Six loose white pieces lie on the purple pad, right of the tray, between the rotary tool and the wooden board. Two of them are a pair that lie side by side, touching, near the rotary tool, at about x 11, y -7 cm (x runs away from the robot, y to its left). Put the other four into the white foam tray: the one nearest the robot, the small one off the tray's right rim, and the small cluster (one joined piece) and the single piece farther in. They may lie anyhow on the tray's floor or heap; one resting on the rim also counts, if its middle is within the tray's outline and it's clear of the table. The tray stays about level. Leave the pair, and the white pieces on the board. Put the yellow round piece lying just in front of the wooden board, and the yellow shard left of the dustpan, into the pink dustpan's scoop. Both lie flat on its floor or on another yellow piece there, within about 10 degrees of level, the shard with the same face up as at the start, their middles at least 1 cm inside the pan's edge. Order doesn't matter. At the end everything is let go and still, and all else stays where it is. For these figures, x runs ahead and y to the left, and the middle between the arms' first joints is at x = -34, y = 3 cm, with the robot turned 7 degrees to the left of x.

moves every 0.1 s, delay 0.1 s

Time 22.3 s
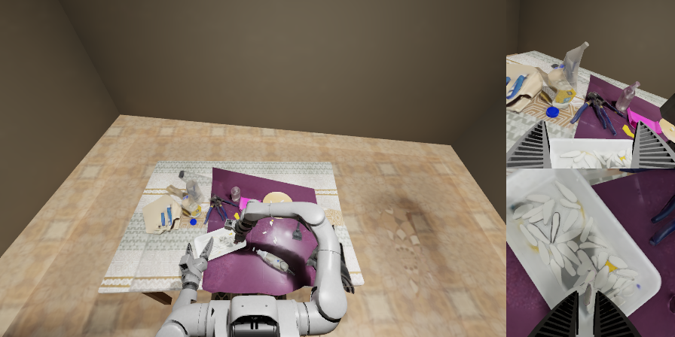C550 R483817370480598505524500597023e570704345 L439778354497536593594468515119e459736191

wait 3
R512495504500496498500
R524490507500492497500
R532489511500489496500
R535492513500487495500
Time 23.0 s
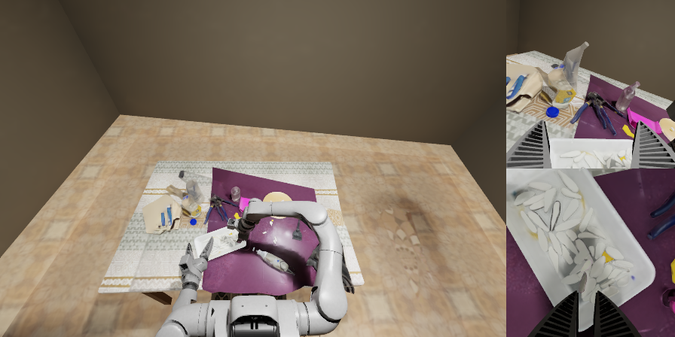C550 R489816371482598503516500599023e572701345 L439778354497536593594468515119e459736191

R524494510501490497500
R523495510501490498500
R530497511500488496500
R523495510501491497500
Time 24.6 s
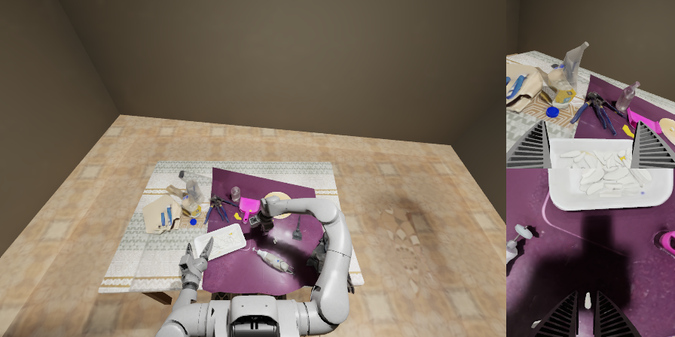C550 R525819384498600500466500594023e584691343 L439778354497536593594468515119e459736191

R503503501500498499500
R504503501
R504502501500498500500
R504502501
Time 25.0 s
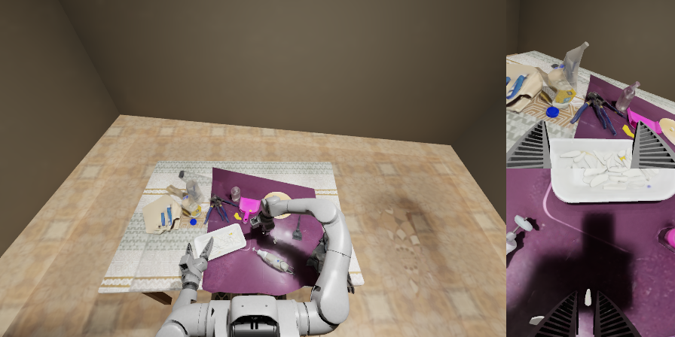C550 R526820385499600500463500593023e584691343 L439778354497536593594468515119e459736191

R503501501
hold
hold
hold
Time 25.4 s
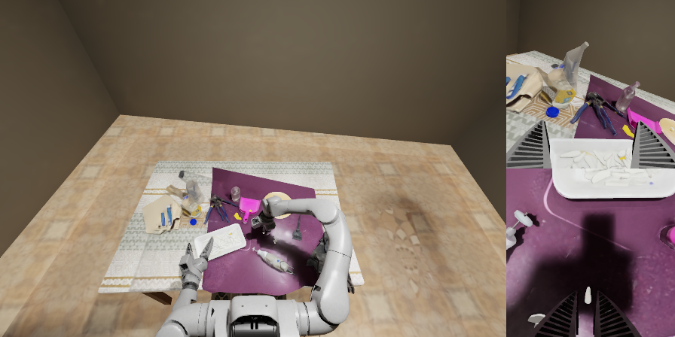C550 R527821385499600500462500593023e585691342 L439778354497536593594468515119e459736191

hold
R500503501500502499500
R500505501500503499500
R498503500
R497501501
R497500501
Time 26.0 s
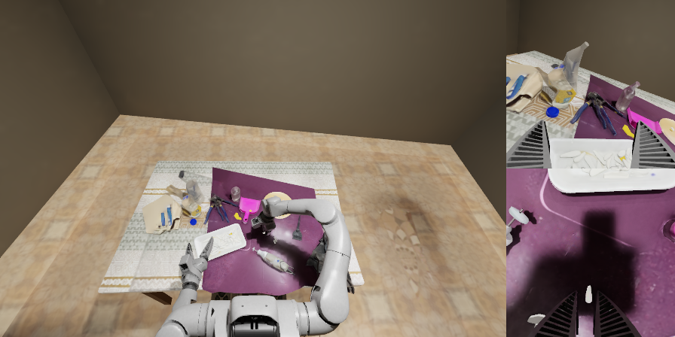C550 R528822385500600500465501594023e584692343 L439778354497536593594468515119e459736191

R496500501
R496500501501501501495
R497499501501501501495
R497499500500500500494
R497499500500500500494
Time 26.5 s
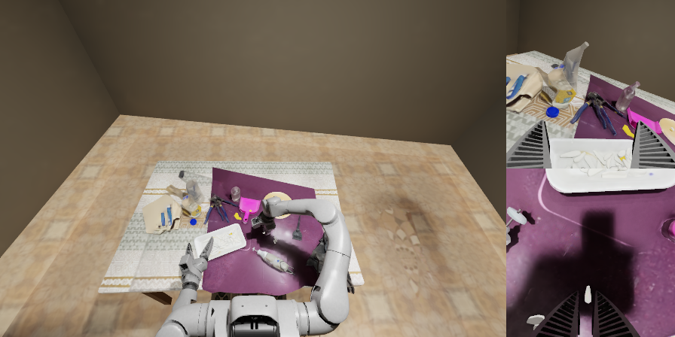C550 R528822385500600500465500594017e585692343 L439778354497536593594468515119e459736191

R497499500500500500494
R498500499500500501495
R499500500500500500495
R499500500500500500495
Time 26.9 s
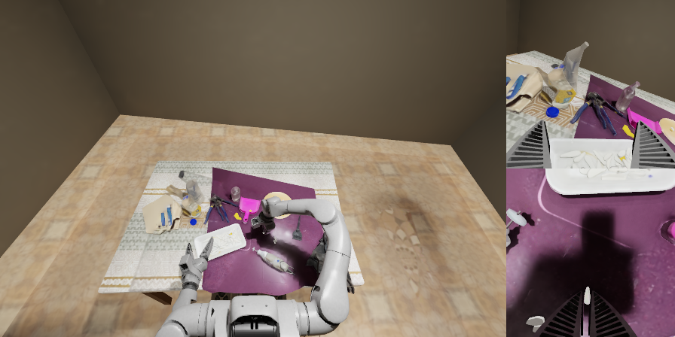C550 R528822385500600500465500594008e584692343 L439778354497536593594468515119e459736191

R499500500500500500495
R500500499500500500495
R500500500500500500495
R499495500500500500507
R499491500
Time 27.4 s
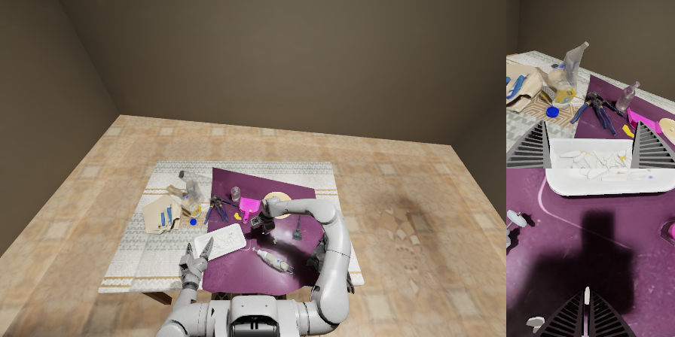C550 R527822385500600500465500594007e584692343 L439778354497536593594468515119e459736191

R496482500
R494475501
R496482502
R499493502
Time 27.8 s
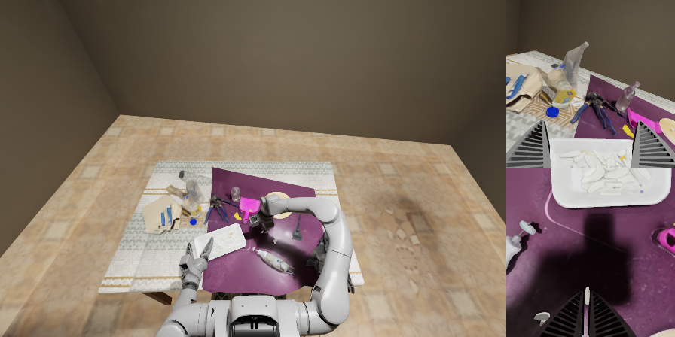C550 R525816385500600500465500594007e584689343 L439778354497536593594468515119e459736191

hold
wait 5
R486497498500502502500
R472495497499505503500
R466497497499507504500
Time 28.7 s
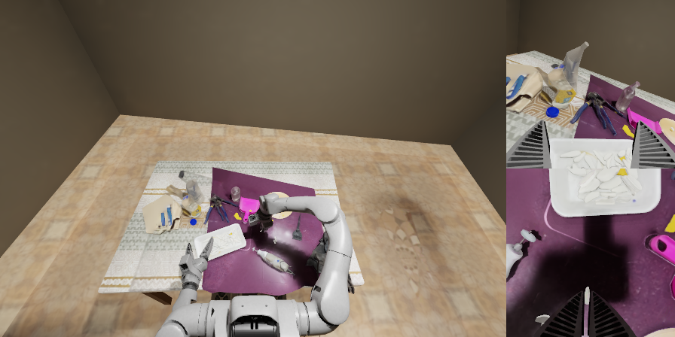C550 R521813384498600500467500595007e582688343 L439778354497536593594468515119e459736191

R466499497500507504500
R468500497500507504500
R468502497499507504500e488518504
R467503497499508504500e488521503
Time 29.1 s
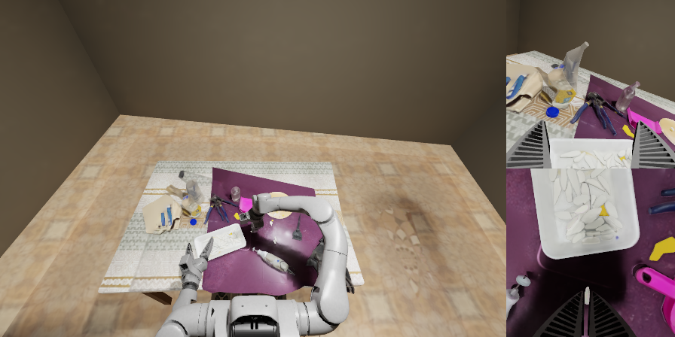C550 R506811383492600499477499597007e577691345 L439778354497536593594468515119e459736191

R469506495499508504500
R469508495499507504500
R471509497499507504500
R475508497499506503500
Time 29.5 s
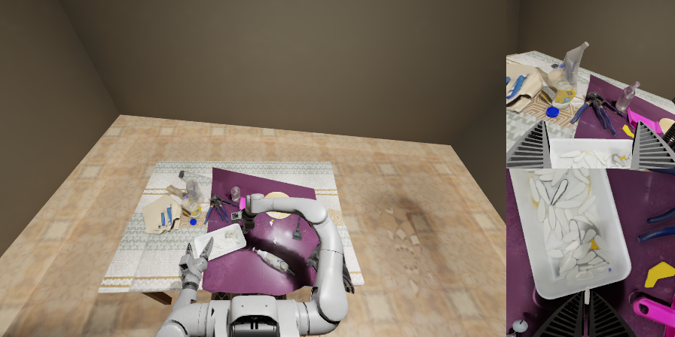C550 R493812381485599499488499599007e571698346 L439778354497536593594468515119e459736191

R480507497500504502500
R489505498
R492506499500502501500
R490506501500503502500e496513499
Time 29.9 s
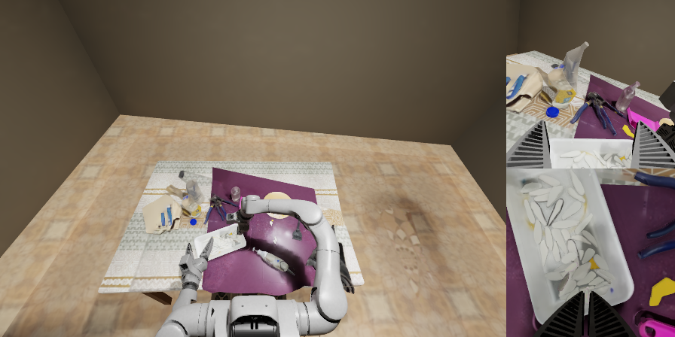C550 R486814380482598499493499600007e567702346 L439778354497536593594468515119e459736191

R491506499
R495507500500502501500
R495505502
R495504500
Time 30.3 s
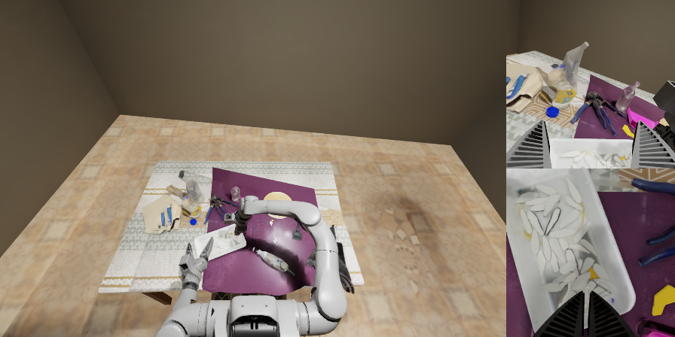C550 R482815379480598500495499600007e566706345 L439778354497536593594468515119e459736191

R495504500500501500500
R495504501500502501500
R495504501
R498503500
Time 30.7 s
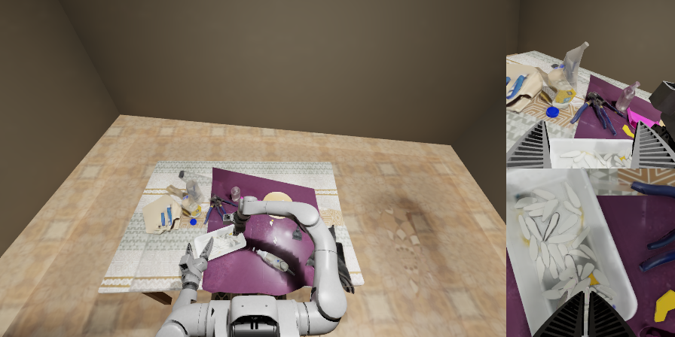C550 R480816379479598500497500600007e564707345 L439778354497536593594468515119e459736191

R499502500500501500514
R500501501500501500511
R500501501500500500506
R500501501
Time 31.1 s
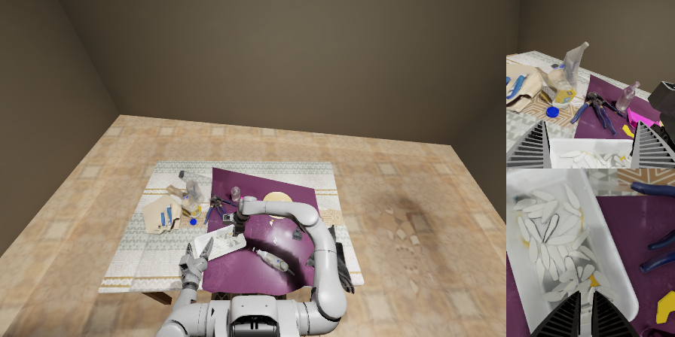C550 R479816379479598500498500600017e564708345 L439778354497536593594468515119e459736191

R500502501
R500502502
R501501501
hold
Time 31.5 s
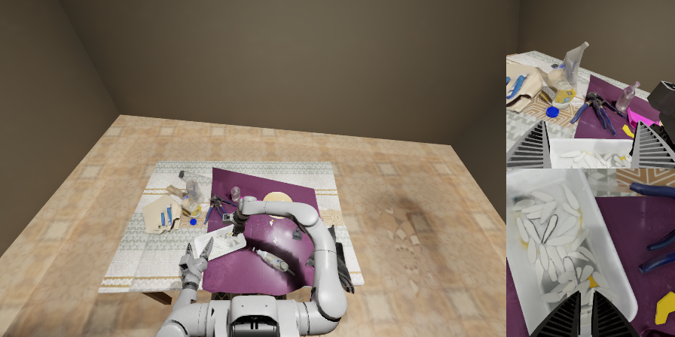C550 R479817379479598500498500600017e564708345 L439778354497536593594468515119e459736191

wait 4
R503493511500503501500
R505487522500506502500
R506487533501509503511
R506491535501511504511
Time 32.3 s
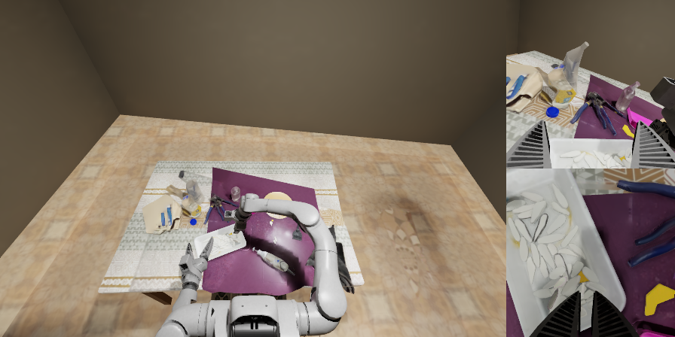C550 R481814385478598501503500600019e565707345 L439778354497536593594468515119e459736191

R506495531500511504506
R506501529500510503500
R505504527500509503500
R503505521500507503500e498515498
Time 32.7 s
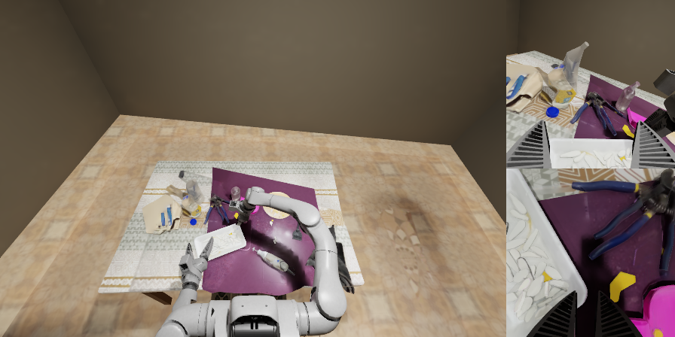C550 R485813398474596505518499598026e565709345 L439778354497536593594468515119e459736191

R501504517500506503500e498514498
R504505508499504501500
R502506506500503501500
R499507506500503501500
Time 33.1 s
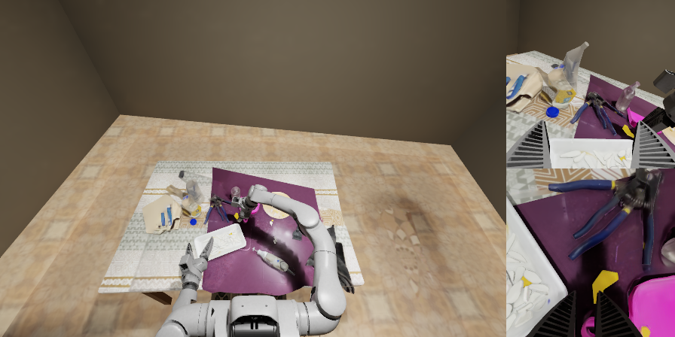C550 R486815405472596507524500597026e564713344 L439778354497536593594468515119e459736191

R499507507500503501500
R498505505
R498503504500501501500
R499503503500502501500
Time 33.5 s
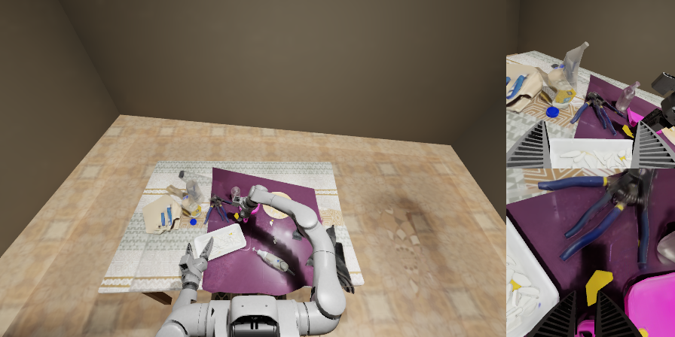C550 R486818407472596508527500596026e563715344 L439778354497536593594468515119e459736191

R499504503
R499504503500502501500
R498503503
R498501502
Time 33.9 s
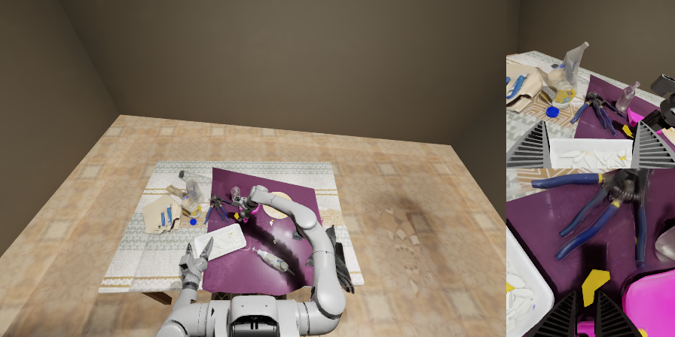C550 R487819408471595509529500596026e563716344 L439778354497536593594468515119e459736191

R497500500
R498500500
R498499500
hold
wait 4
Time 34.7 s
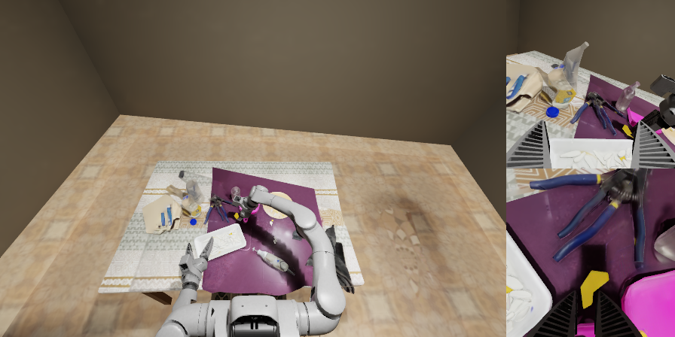C550 R486820409471595509530500595026e563717343 L439778354497536593594468515119e459736191

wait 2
R500504500
R499507500
R499506501
R501504500
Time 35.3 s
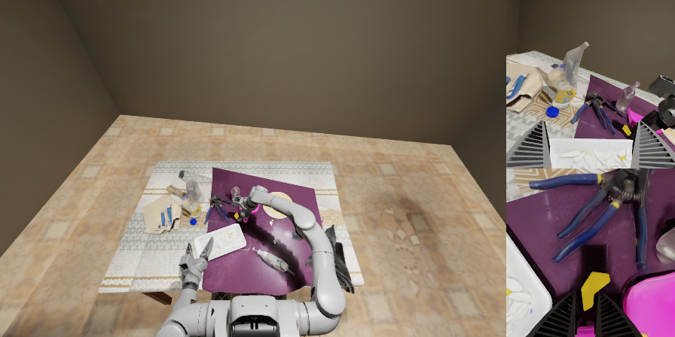C550 R486821409471595509530500595026e562718343 L439778354497536593594468515119e459736191

R502502500
R502502500
R502502501501501500495
R502502501501501500495
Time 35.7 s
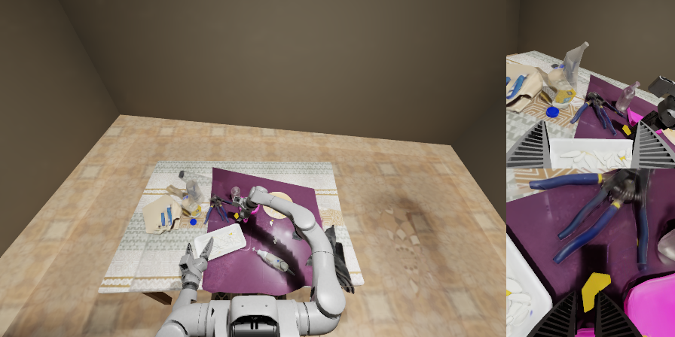C550 R485821409471595509530500595025e562718343 L439778354497536593594468515119e459736191

R501500499499500500494
R500499500500500500494
R500499502501500500494
R500499501500500500494
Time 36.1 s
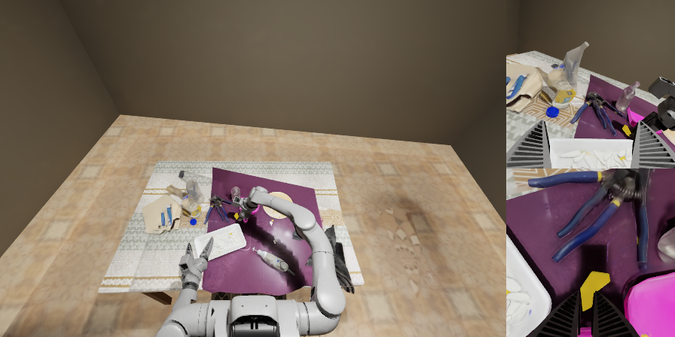C550 R486822408471595509530500595017e562718343 L439778354497536593594468515119e459736191

R500499500500500500494
R499499500500500500495
R500500500500500500495
R501495501500500500507
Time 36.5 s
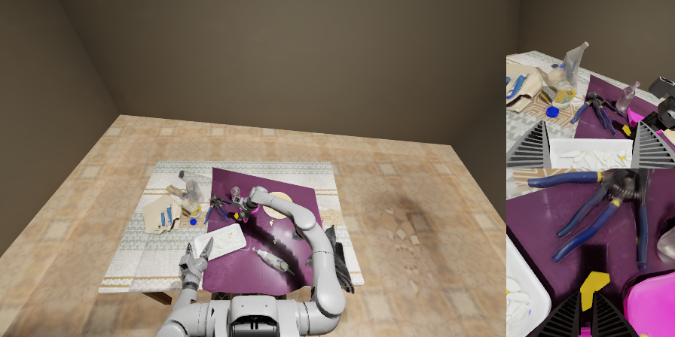C550 R486822409471595510530500595015e562718343 L439778354497536593594468515119e459736191

R500491501
R502483503
R503476505
R503483505
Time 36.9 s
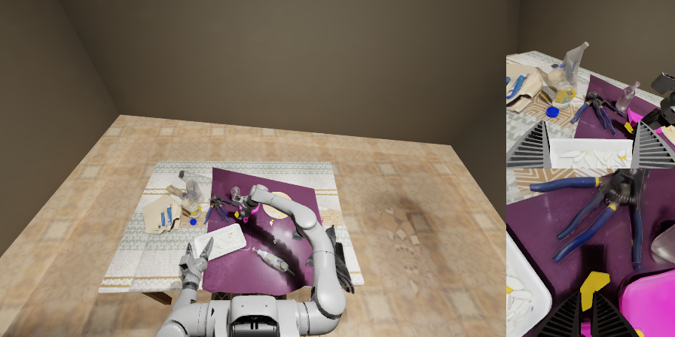C550 R487817409471595510530500595015e563716344 L439778354497536593594468515119e459736191

R501493502
hold
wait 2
R507497509501505503500
R514494520502509505500
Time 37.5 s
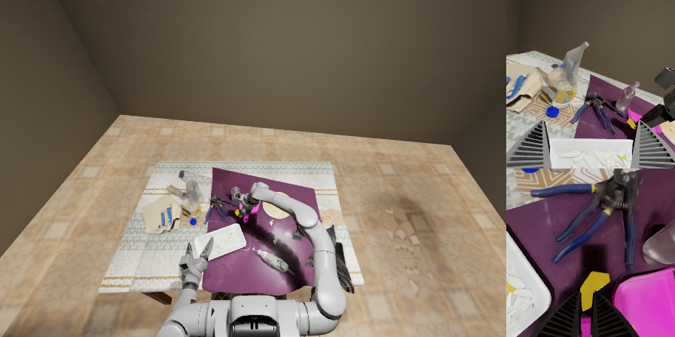C550 R487813411470595510531499595015e564714344 L439778354497536593594468515119e459736191

R523499527503514506500
R521501527504515507500
R516505515502509504500
R513507512502508503500
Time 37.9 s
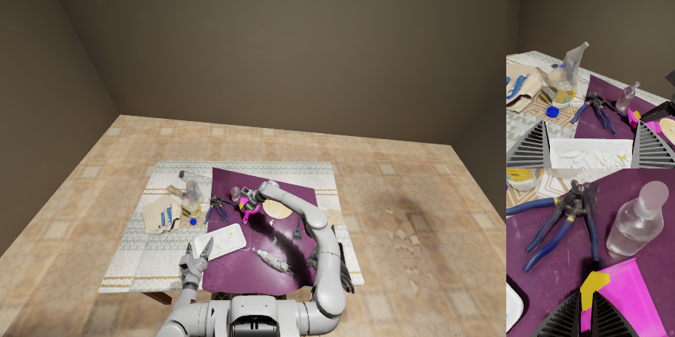C550 R494811421465591520547499588015e572717343 L439778354497536593594468515119e459736191

R511505516503510505500
R513508515502509504500
R510507509501506503500
R506508506501505503500e505514494
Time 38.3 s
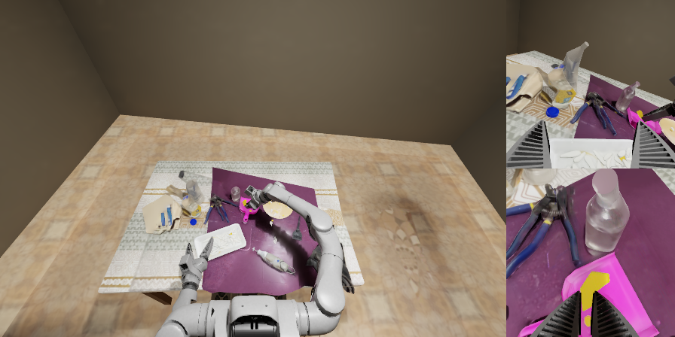C550 R498813427462588527557499582015e576720341 L439778354497536593594468515119e459736191

R504511504501504502500e504515494
R506516499500504500500
R503511501501503501500
R501509501501502501500
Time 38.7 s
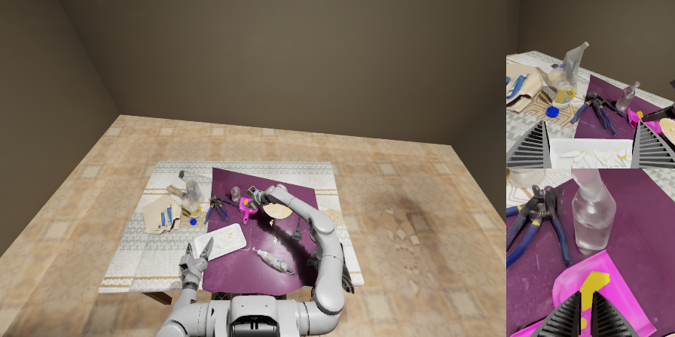C550 R499815429462587531562499579015e578724340 L439778354497536593594468515119e459736191

R502508501501502501500
R501506501500502502500
R501506501500503501500
R501506501
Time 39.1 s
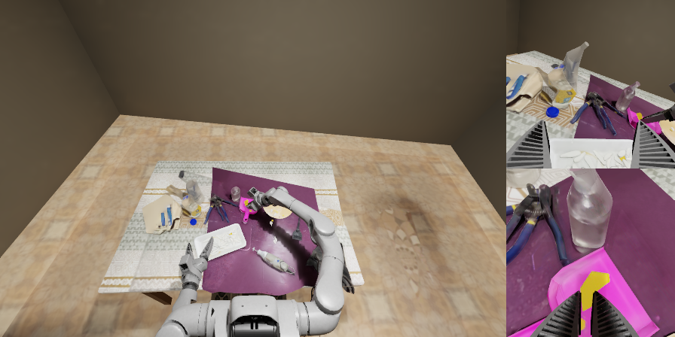C550 R500818430461586533564500577015e579727339 L439778354497536593594468515119e459736191

R501505500500501501514
R500503500500500501509
hold
hold
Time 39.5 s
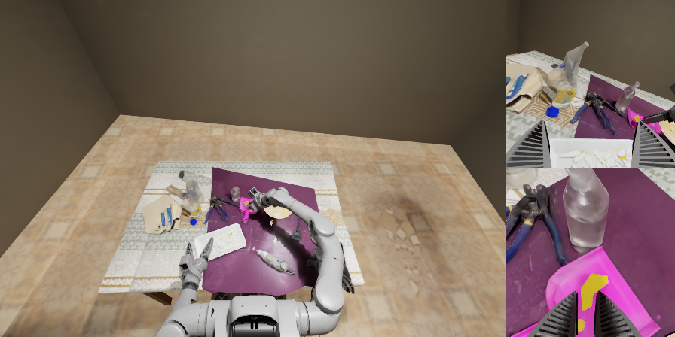C550 R500819430461586533565500576025e580727338 L439778354497536593594468515119e459736191

R501502500
R501502500
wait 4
R506495497501495498500
R511489493501490496500
R513483495501486494500
R513482496501484493500
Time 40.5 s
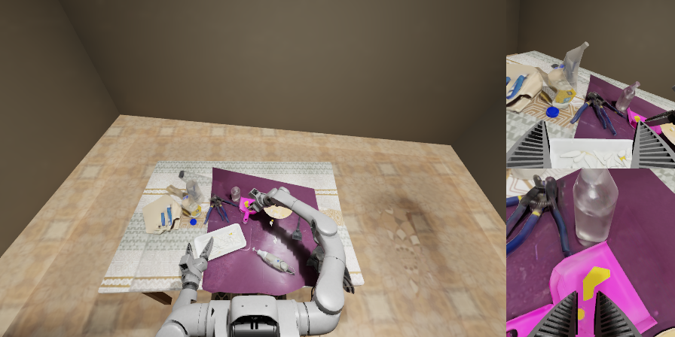C550 R503818427461587529557498582025e582725339 L439778354497536593594468515119e459736191

R512481497502483494500
R512483496502483494500
R514486495501483494500
R514487495501482494500
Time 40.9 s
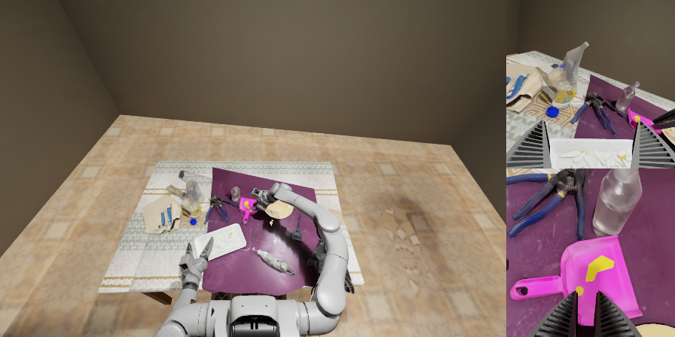C550 R509813424463591521534493594025e585717340 L439778354497536593594468515119e459736191

R515489496502483494500
R515490495502483494500
R515493493502482494500
R515494493501482494500e504496499
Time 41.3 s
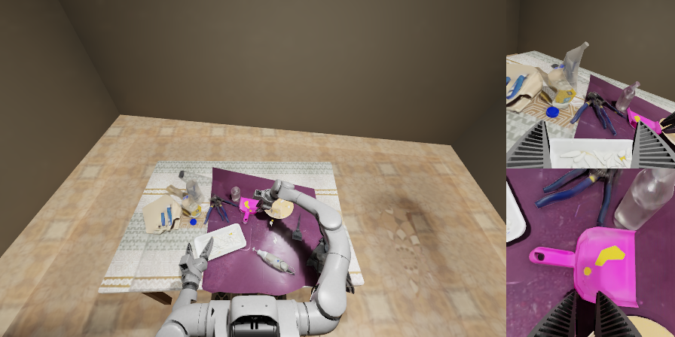C550 R515811420468594513508489599025e587711341 L439778354497536593594468515119e459736191

R515496493501483494500e503498499
R515499491501484494500
R517499490501483494500
R515496492501482494500
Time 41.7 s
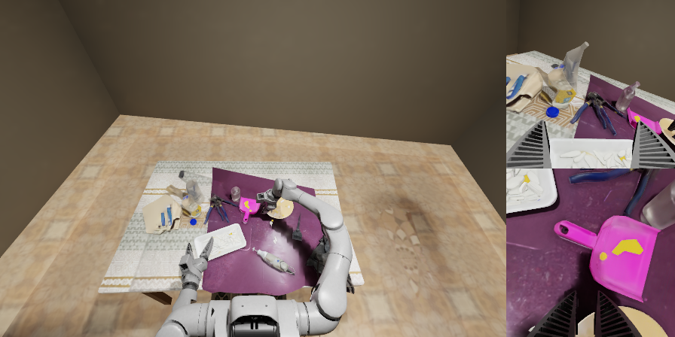C550 R522811416474596507481488598025e588710340 L439778354497536593594468515119e459736191

R516498493501482494500
R515499493501483494500
R515501492501483494500
R514503492501482494500
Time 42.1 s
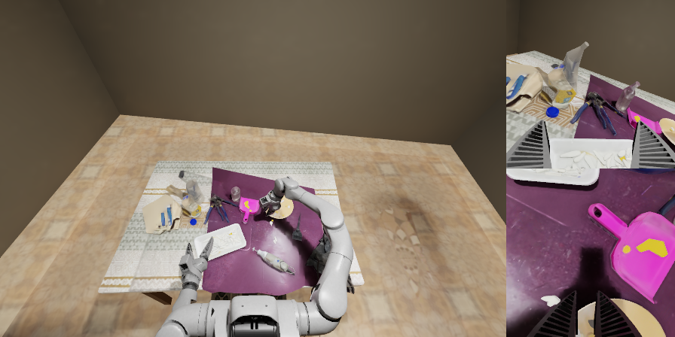C550 R530812412482598502456490589025e589708340 L439778354497536593594468515119e459736191

R513505493501482494500
R513507493501483493500
R511508494501484494500
R508507495500486495500
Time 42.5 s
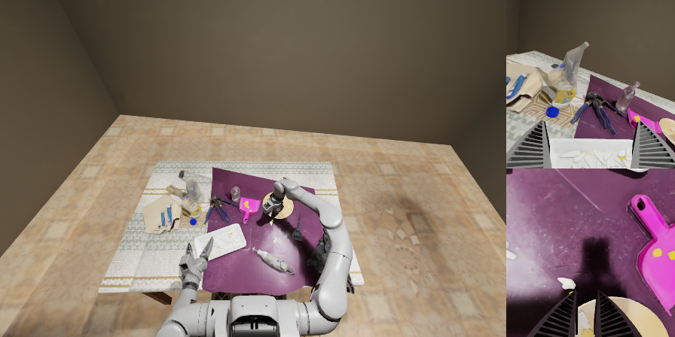C550 R536815409491600500434494575025e589707341 L439778354497536593594468515119e459736191

R507506496500489496500
R503504497500494498500e497492502
R502504498500496499500e498491502
R499499502502495499500
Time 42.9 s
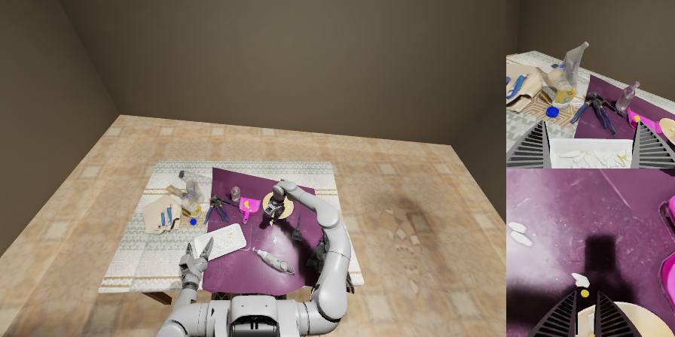C550 R540818407497600499425498566025e588707341 L439778354497536593594468515119e459736191

R500500501501496499500
R501501500500496499500
R502503499500496499500
R503504497500496498500
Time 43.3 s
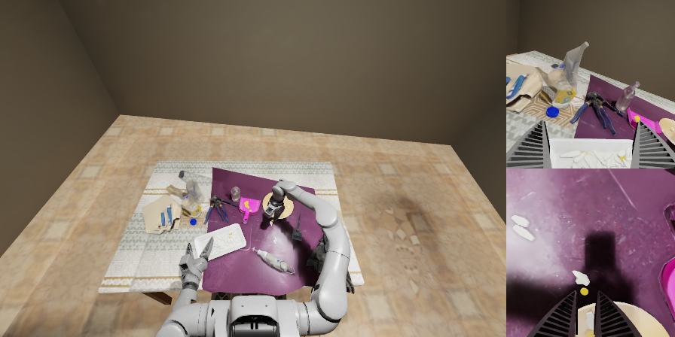C550 R540818407498600500421499561025e587705341 L439778354497536593594468515119e459736191

R502504498501497499500
R499502499
Re498494501
R500499503e497494502
